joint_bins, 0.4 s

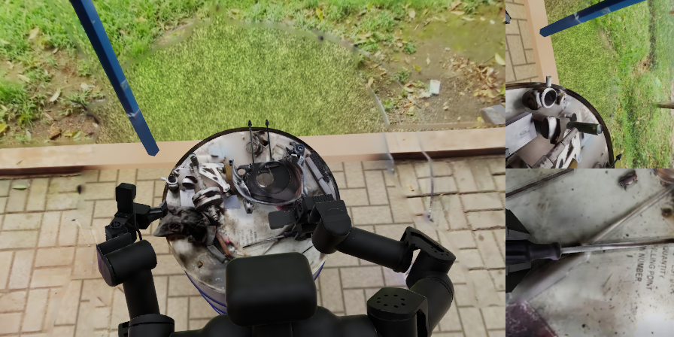R joints -36 -44 64 -122 29 61 82, 356 -133 19, -2 17 -99, 99 12 0, 23. L joints 1 11 13 -134 -23 72 -52, 469 322 134, 79 -22 -57, -27 -96 0, 107. Camera -31 24 1245, 46 -2 -89, -8 -100 -2

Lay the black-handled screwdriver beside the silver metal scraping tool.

135 117 100 114 103 119 129 0 128 128 128 128 128 128 128 255
